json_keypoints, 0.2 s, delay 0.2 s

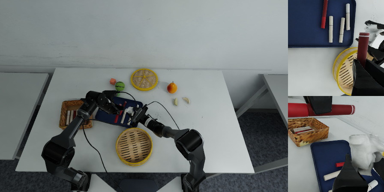R 366 40 147, 61 76 -22, 79 -59 18, 43. L 322 109 215, 16 -32 -93, -17 -94 29, 13. Camera -103 -31 1045, 54 -1 -84, 1 -100 2
{"right": {"points": [292.6, -50.5, 174.1, 341.4, 58.8, 141.6, 391.1, 21.8, 152.6]}, "left": {"points": [302.8, 146.9, 327.1, 319.3, 93.5, 219.6, 325.0, 124.4, 210.2]}}

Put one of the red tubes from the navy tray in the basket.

{"right": {"points": [300.3, -30.5, 177.0, 344.2, 80.2, 144.5, 392.1, 48.8, 154.3]}, "left": {"points": [294.1, 143.9, 330.9, 310.5, 95.1, 222.0, 313.7, 113.9, 216.0]}}
